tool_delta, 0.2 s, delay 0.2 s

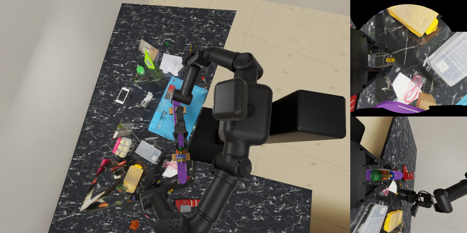R 35 1127 3, 6 27 -96, -100 0 -7, 34. L -109 1240 -229, 6 100 3, 95 -6 30, 40. Camera 1259, 0 98 19, 100 0 0

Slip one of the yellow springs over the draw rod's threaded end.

R500500500500500500501 L500501502500500500494
